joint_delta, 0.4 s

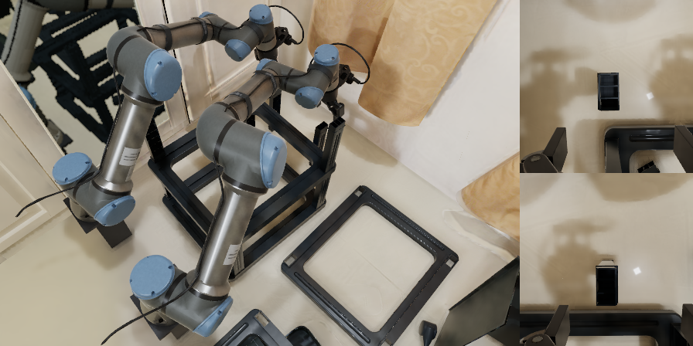R joints -69 -136 -62 -61 86 20, 825 -63 354, 20 0 -98, 0 -100 0, 81. L joints -80 -130 -72 -56 88 9, 801 213 356, 20 0 -98, 0 -100 0, 80. Camera -25 -670 1494, 36 41 -84, 76 -65 0

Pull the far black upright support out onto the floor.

R471556504444506472499 L492651359491502492500
